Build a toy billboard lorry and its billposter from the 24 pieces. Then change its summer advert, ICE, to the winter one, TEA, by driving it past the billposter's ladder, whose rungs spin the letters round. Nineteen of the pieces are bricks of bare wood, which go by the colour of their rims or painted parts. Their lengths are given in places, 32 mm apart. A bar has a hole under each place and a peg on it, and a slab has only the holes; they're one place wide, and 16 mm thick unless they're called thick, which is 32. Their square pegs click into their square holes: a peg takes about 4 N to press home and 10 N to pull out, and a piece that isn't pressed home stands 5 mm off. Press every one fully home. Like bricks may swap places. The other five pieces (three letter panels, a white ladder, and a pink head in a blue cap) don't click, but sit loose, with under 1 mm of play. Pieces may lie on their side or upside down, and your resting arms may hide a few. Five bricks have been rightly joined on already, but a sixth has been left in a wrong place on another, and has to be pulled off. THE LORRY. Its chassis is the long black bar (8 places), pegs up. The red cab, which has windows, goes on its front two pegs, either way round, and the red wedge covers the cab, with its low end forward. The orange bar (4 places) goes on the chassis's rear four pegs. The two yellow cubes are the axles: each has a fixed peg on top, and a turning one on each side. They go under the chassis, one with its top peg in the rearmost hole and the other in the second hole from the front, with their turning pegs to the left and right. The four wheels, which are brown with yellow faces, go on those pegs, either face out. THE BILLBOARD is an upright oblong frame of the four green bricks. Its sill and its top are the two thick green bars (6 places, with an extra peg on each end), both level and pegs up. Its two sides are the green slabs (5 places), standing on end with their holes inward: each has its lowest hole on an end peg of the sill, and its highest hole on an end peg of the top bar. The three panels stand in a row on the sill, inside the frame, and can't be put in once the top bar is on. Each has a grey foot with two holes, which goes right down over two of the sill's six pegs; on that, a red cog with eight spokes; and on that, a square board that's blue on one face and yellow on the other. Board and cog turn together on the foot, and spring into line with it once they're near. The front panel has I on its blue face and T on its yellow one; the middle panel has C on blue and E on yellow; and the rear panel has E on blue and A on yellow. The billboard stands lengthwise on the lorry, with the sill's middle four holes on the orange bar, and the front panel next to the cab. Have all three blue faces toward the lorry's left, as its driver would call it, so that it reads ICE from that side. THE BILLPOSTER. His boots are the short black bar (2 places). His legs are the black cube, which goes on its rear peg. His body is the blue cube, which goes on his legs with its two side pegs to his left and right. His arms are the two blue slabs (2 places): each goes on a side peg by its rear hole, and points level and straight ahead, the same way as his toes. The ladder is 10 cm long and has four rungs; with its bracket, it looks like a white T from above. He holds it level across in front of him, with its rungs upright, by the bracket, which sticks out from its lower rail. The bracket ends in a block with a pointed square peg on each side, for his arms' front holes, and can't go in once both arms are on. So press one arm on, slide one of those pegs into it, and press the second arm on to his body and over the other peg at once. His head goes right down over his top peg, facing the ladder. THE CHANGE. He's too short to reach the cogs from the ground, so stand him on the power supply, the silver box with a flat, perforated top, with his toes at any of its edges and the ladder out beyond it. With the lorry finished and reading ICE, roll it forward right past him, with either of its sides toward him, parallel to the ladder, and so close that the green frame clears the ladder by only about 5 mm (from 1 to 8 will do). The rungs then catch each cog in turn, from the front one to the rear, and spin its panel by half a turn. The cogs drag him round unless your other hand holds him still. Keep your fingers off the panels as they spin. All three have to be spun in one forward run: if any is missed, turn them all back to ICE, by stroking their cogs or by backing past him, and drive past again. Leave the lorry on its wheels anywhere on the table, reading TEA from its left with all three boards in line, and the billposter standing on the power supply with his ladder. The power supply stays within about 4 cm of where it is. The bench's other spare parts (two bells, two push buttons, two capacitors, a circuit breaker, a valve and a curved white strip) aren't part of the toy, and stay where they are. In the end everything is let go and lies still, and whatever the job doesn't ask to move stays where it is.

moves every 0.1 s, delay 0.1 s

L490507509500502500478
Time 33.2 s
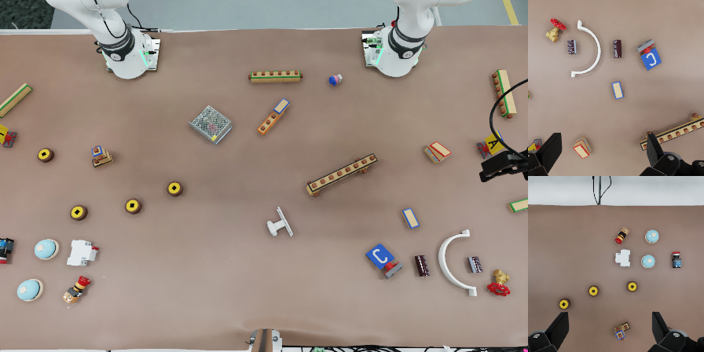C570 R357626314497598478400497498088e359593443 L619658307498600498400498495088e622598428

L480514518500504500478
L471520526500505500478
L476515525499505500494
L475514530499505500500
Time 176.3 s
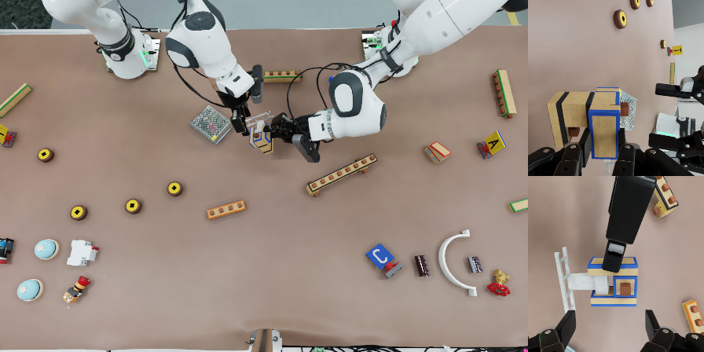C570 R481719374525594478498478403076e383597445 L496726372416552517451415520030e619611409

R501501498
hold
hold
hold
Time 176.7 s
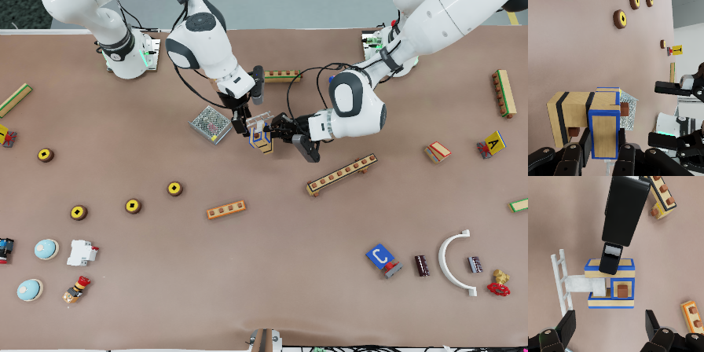C570 R481720373525594478498478403076e384597445 L496726372416552517451415521030e619611409

hold
hold
R501508499
R504517498500501501500
R504516498
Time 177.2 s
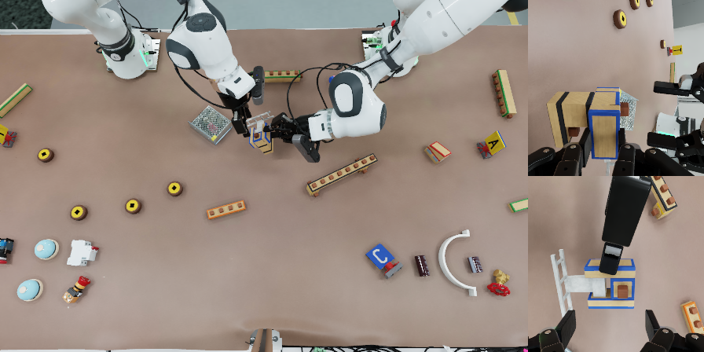C570 R481720373524594478498478403076e384597444 L496726372416552517451415521030e619611409

R507519496
R509519495
R509517495
R508513496
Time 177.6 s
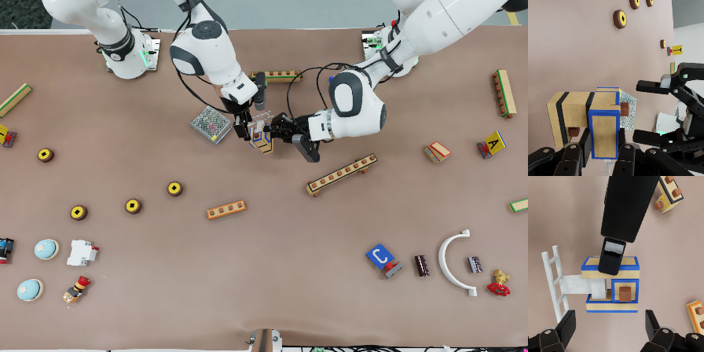C570 R482726372522595478498478402076e387599442 L495726372416552517451415521030e619611409

R507511496
R507508497
R506508497
R506508497
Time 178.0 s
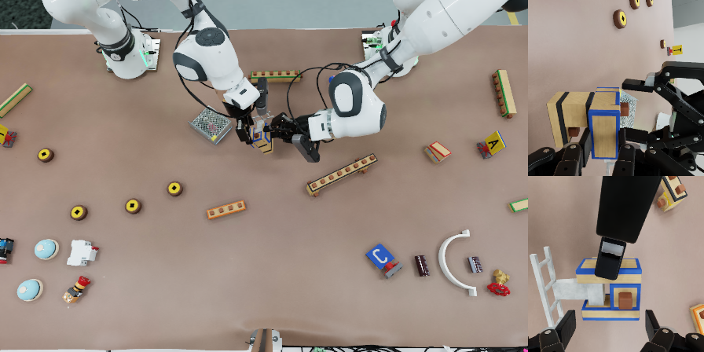C570 R483729371522595479498478402076e389601439 L495726372416552517451415521030e619611409

R506509497
R506509497
R506507498
R505504499
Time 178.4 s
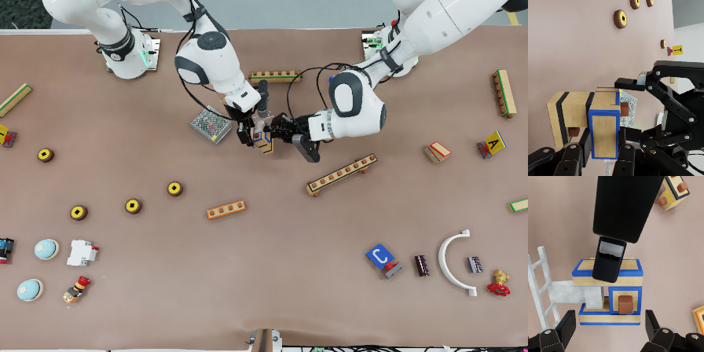C570 R483732371522595478498478402076e390602438 L496726372416552517451415521030e619611409

R504501499
R504499499
R503499499
R503499500
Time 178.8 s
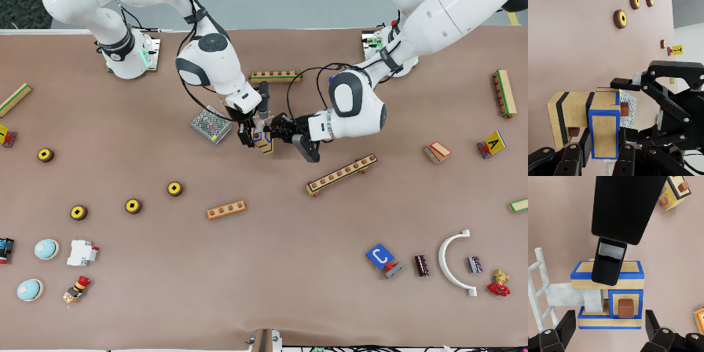C570 R484733370523595478498478402076e391603437 L495726372416552517451415521030e619611409

hold
hold
hold
hold
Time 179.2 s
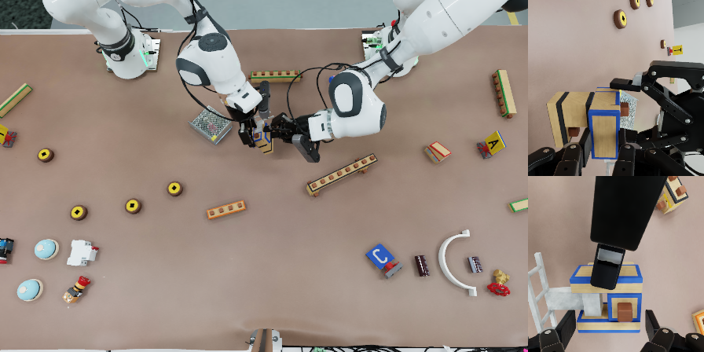C570 R485732370524595478497478403076e391603437 L495726372416552517451415521030e619611409

hold
hold
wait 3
R498500501500500500460
R498500501500500500460
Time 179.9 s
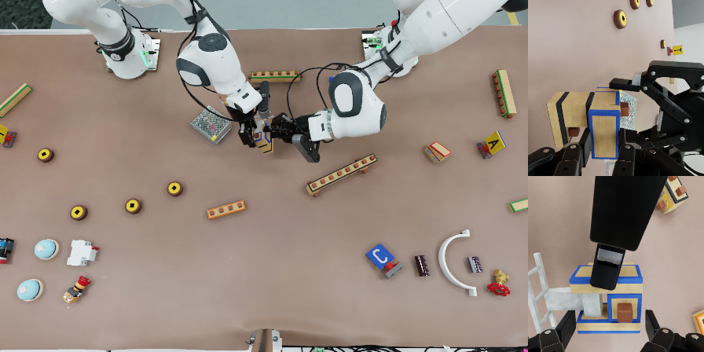C570 R485732370524595478497478403076e392603437 L495726372416552517451415521030e619611409

R498500501500500500460
R499500500500500500460
R499499500500500500460
R499499500500500500460
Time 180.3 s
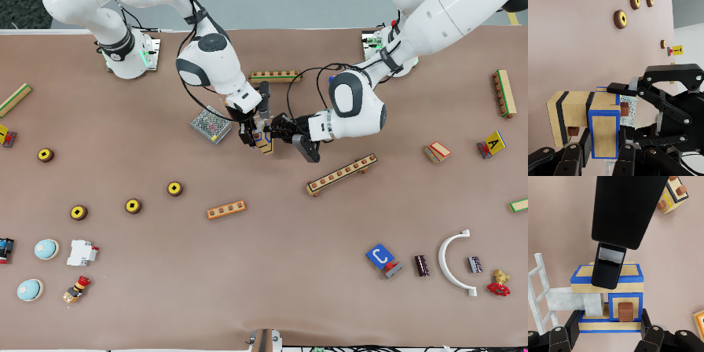C570 R485733370524595478497478403064e392603437 L496726372416552517451415520030e619611409

hold
hold
L500500500500500500517
L500500500500500500517
L500500500500500500517
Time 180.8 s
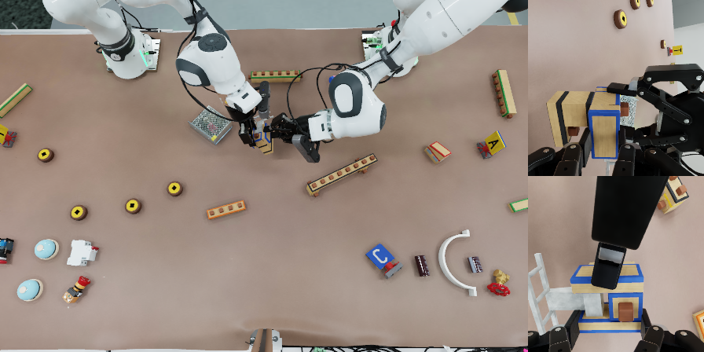C570 R485733370524595478497478403064e392603437 L495726372416552517451415520034e619612408

L500500500500500500511
hold
R500498499
R500498499
R500498499
R500498499
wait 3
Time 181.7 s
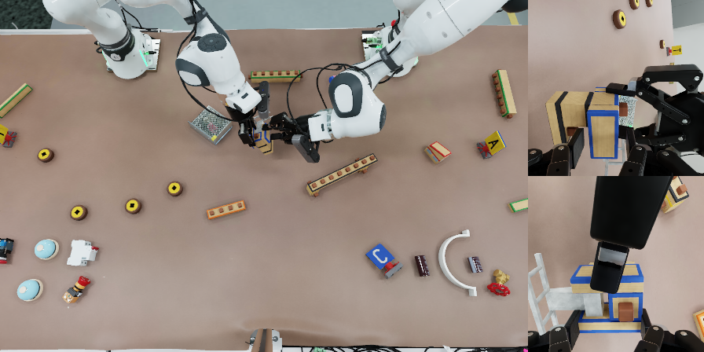C570 R484733370524595478497478403064e391603437 L495726372416552517452415520048e619612408

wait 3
L507497499
L514493498
L520489497
L525485497
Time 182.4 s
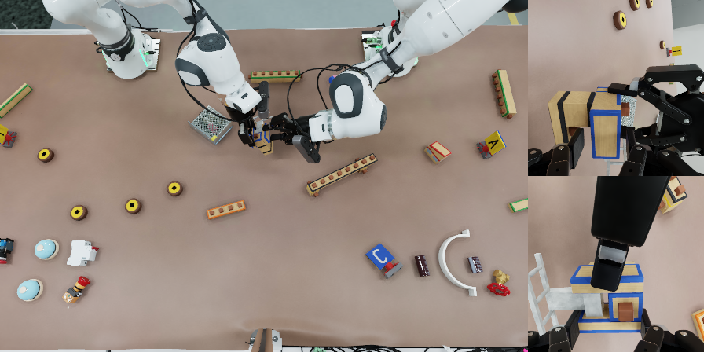C570 R484732370524594478497478403064e391603437 L496726371416551517452414519048e620611409

R492489507503503502490 L522487501
R485477513506506504490 L518490504499502498500
R477466519508509505490 L513494508499502497500
R480467519508509504490 L509495509499502497500
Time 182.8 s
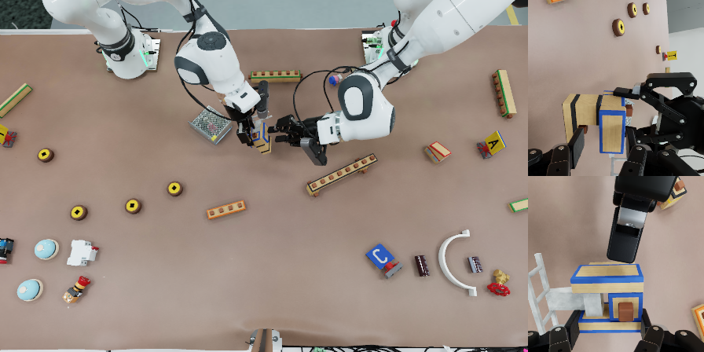C570 R482730371521595479495480402064e390602439 L500723369415550516453414519048e622610410

R477467523509511504490 L508496509499502497500
R473471527510513505490 L508496508499502497500
R472475528511514506490 L508496506500502497500
R468482532512516507490 L507497504
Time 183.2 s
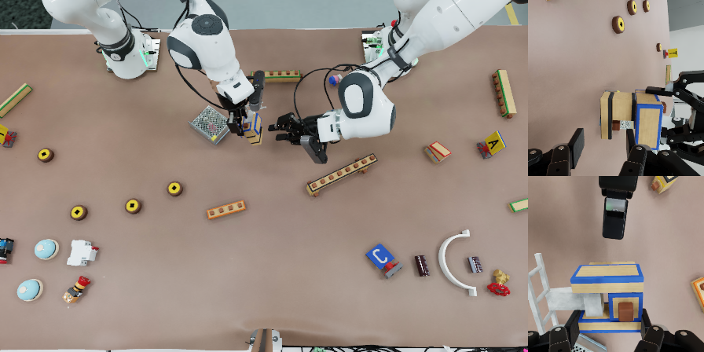C570 R475720375514598484486486402064e383597445 L500723370415550517453414520048e621609412

R465488535513518508490 L505498501
R472495530511515506490 L502499500
R471498531511516507490
R470500532511518508490 L498500499
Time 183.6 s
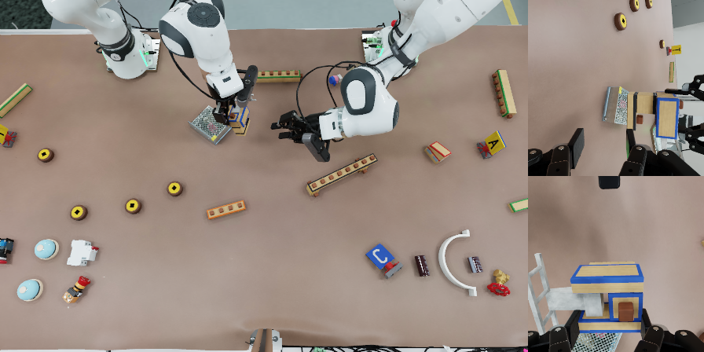C570 R464716383503600493471494404064e378594451 L502722371417553517451415521048e621606414

R475500528510515507490 L498501499
R474502530510516507490 L498501499
R472504532510517508490 L498500499
R476504529509515507490 L498500499
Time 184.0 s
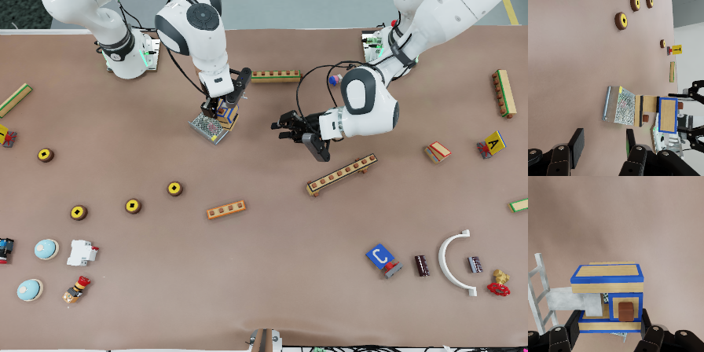C570 R456717389494600501459498409064e376593453 L502722371417553518451415520048e621606415

R476511529508515507490 L498501499
R477516529508515507490 L498501499
R478519529508515508490 L498501499
R485515523506511506490 L498501499
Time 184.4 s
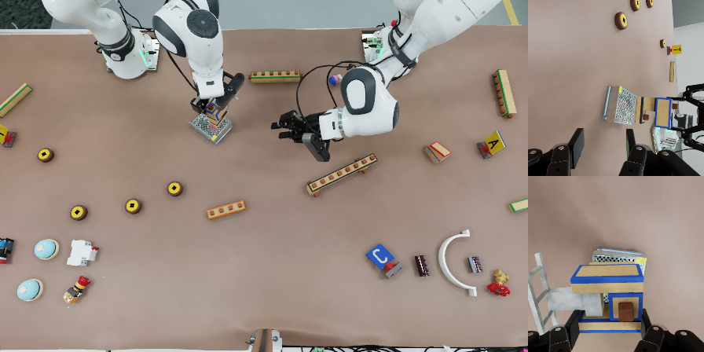C570 R446722397484598509446499416064e375593454 L502722371417553518451415520048e621606414

R492516518505509504490 L498501498
R498517514504507502490 L498501498
R500519512504506502490 L498500498
R502519510504505501490 L498500498
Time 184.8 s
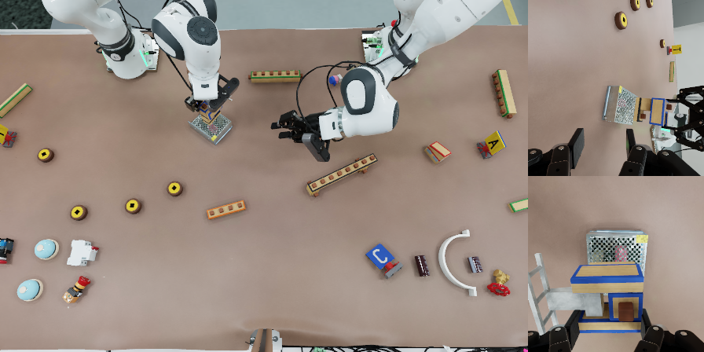C570 R441726401480597512441498420064e376593453 L502722372417552518451415520048e621607414

R504518508504505500490 L498500498
R507515506503504500490 L499500498
R509514505503504499490
R510514504502503498490
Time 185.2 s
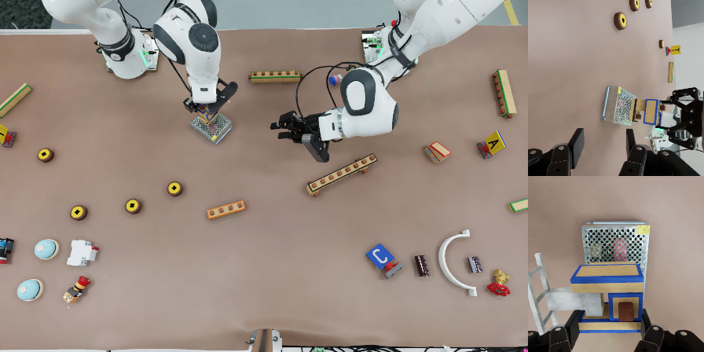C570 R439729402478597514439498421064e377593452 L502722371416552518451415520048e621607414

R511514503502503498490
R511514503502502498490
R510514503502502498490
R510511503502502498490
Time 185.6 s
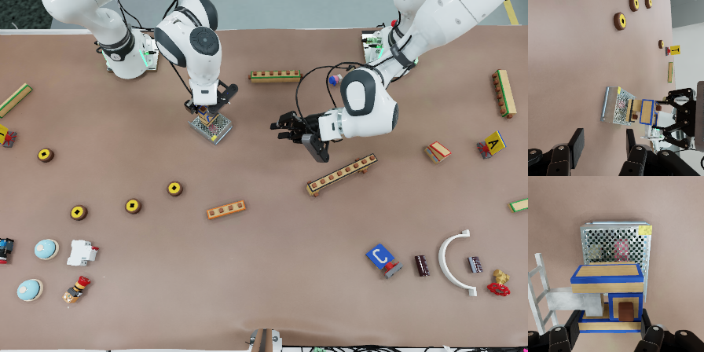C570 R440732402478596515439498421064e378594451 L502722371416552518452415520048e621607414

R510509503501502498490
R510507503501502498490
R509506503501502498490
R509505503501502498490
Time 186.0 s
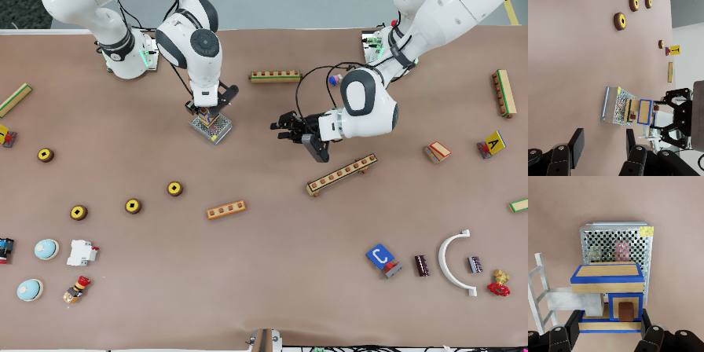C570 R440732402479597515439499421064e379594450 L502722371416552518452415520048e621607414

R509505503501502498490
R508505503502502499490
R506504503
R504503501
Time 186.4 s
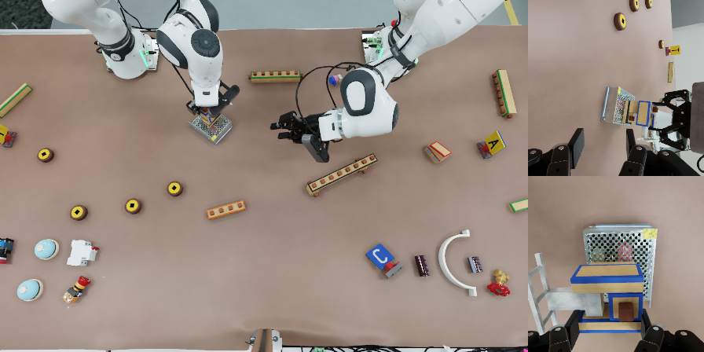C570 R441733403480597515438499422064e379594450 L502722371416552518451415520048e621607414

R504502501
R504502501
R504502501
R504502501
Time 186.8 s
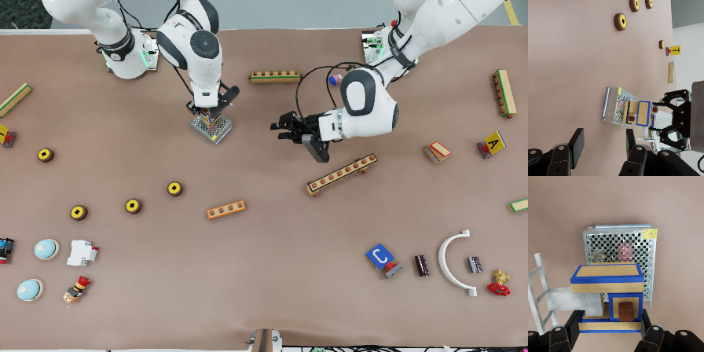C570 R441733402480597516437500422064e379595449 L502722371416552518451415520048e621607414

R502502501
R502502501
R501502501
R501502501
R501502501
R501502501
R501502501
R501502501
R501502501
R501502501
R501502501500500500514
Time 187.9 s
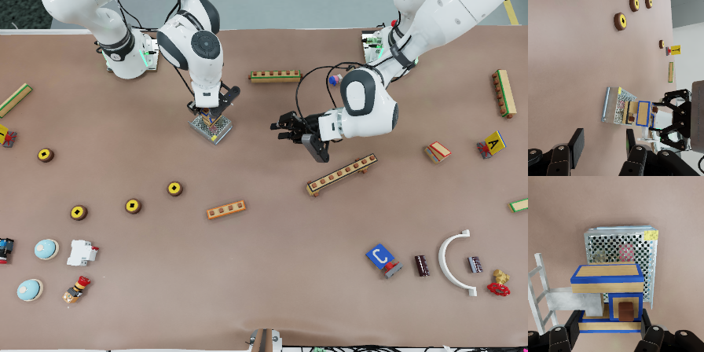C570 R442733402480597516437500422064e380595449 L502722371416552518451415520048e621607414

R501502501500500500512
R501502501500500500512
R501502501500500500510
R498487500 L509503493493502496518
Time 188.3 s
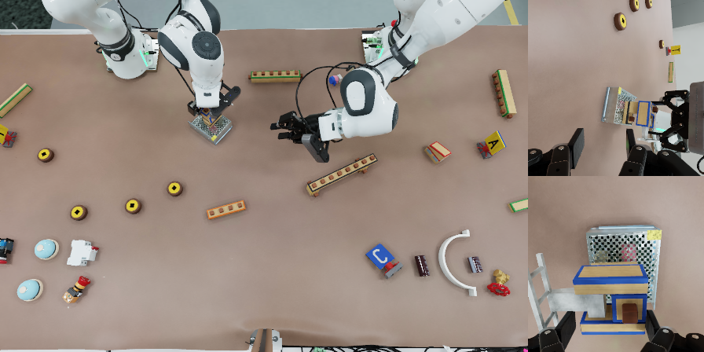C570 R442735404480597517437501422076e380595449 L502722371416552518451415520048e621607414

R496472500 L519506486487505492518
R493459499 L527508480483507488517
R488449500 L531506477481508486505
R482449488497504500510 L530503479482508486500
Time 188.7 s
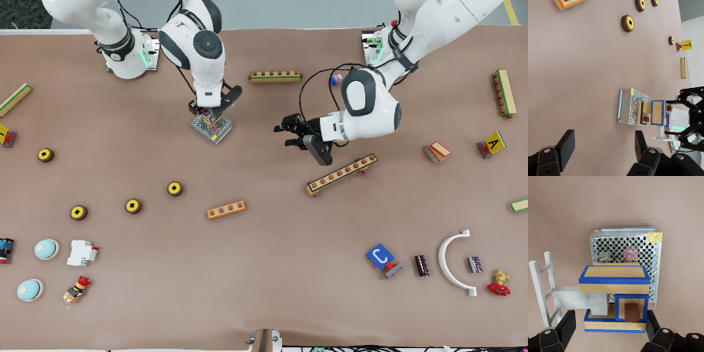C570 R443731403481597517437501423076e379595449 L506726367421559515447421532066e621607414

R478452477496507499510 L526501482484507487500
R474458467495510499510 L524501485486507488500
R476469474496509500500 L518500491491504491500
R477474471496510500500 L519501492492504491500
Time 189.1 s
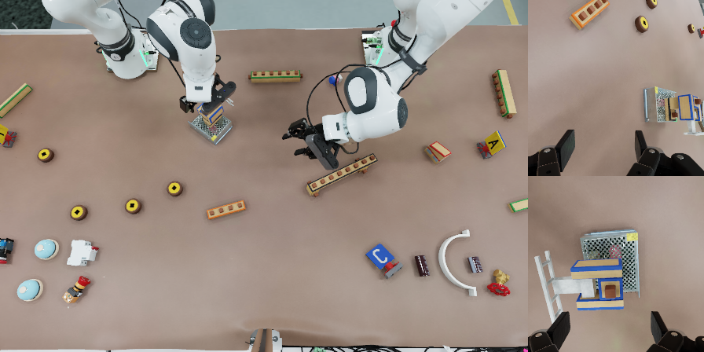C570 R440719395484598515431500428086e374592454 L514727360430571510442436550066e618604418

R477476469496510500500 L521503492491505490500
R475475463495512500500 L524504490490505489500
R478478470496509500500 L519502493493503491500
R476481467495510500500 L519502493493503491500
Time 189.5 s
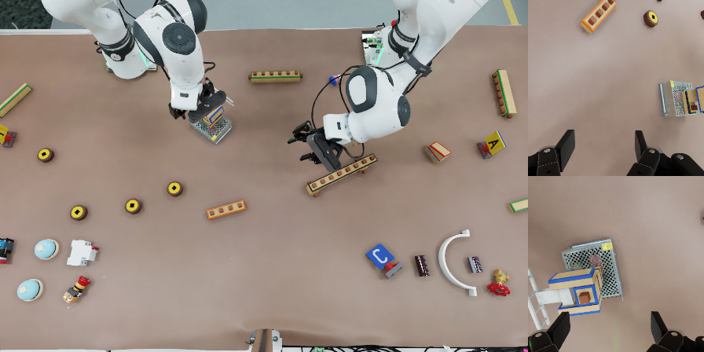C570 R437716387487598514424499435086e372592453 L518729357435576507441444559066e617603420

R476485465495510500500 L521502492492504490500
R474487459494512500500 L524503490491505488500
R478489466495509501500 L519502493494503490500
R479492462494510501500 L520501493494503490500
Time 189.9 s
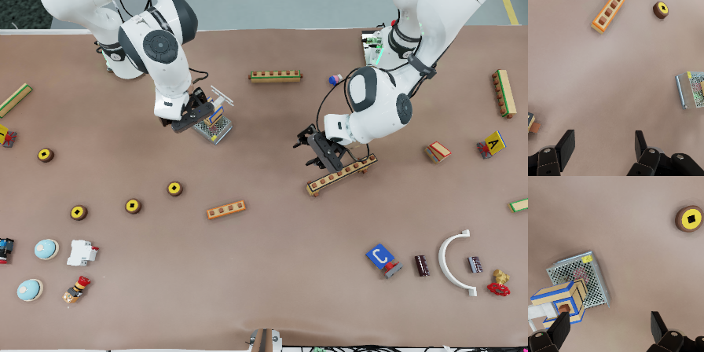C570 R431713376491599512417499445086e371592452 L523730352443582504441456568066e616602421

R480495459494511500500 L520502492493504490500
R479496452493512500500 L523502490492505489500
R480497461495509501500 L519501493494503491500
R480501460495509501500 L520502493494504490500
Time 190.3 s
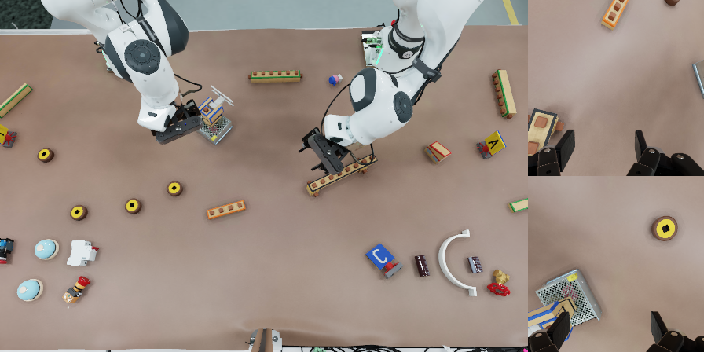C570 R428713367494599509411499454086e371593449 L527731349449586501443466575066e615602422

R481506458495510501500 L521502492494505489500
R479509454494511500500 L524503490493505488500
R482506464495508501500 L518501493495503491500
R483515468496507501500 L518500492495503491500
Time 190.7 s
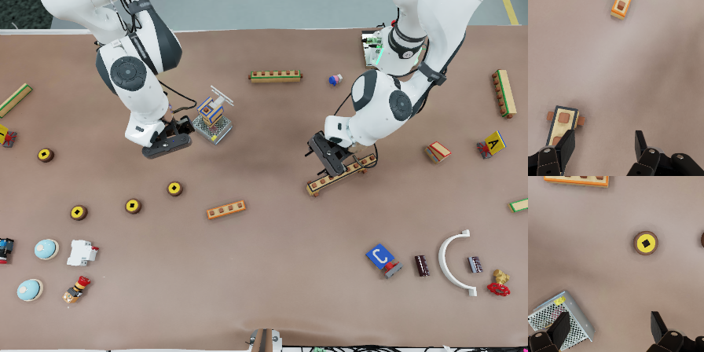C570 R424716354497600506406499465086e372595443 L533733345459591497446478582066e613602422

R486522472496507501500 L519501491494504491500
R486530472496507500500 L522502488493505489500
R487524478497505501500 L517501491495503492500
R487527478498505501500 L518501491495504491500
